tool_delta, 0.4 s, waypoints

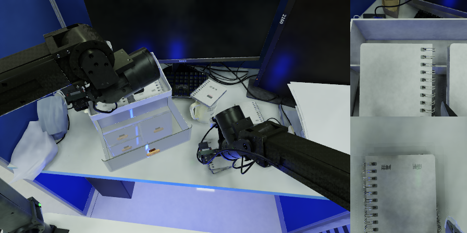R 144 553 298, -7 91 40, 99 0 16, 87. L -172 349 365, -33 66 67, 90 2 43, 89. Camera 616, 0 78 62, 100 0 0

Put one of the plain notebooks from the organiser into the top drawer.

R500500500500500500501 L498501528499500500500
